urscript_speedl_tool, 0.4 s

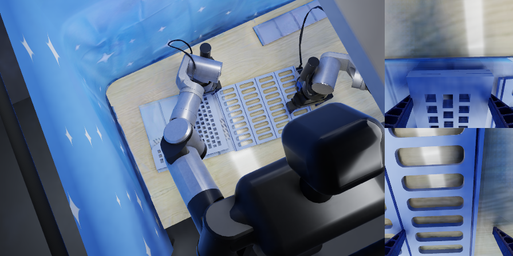R 424 1356 339, -1 100 -9, 96 3 28, 103. L 32 1345 380, 1 100 0, 96 -1 28, 86. Camera 1373, 0 98 19, 100 0 0

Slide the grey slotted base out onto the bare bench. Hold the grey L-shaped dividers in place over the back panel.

speedl(in_tool([0.002, 0.064, 0.000, 0.02, 0.01, -0.04]), a=5) # right
rq_move(0) # right
speedl(in_tool([-0.001, -0.003, 0.011, 0.01, 0.00, 0.00]), a=5) # left
rq_move(145) # left
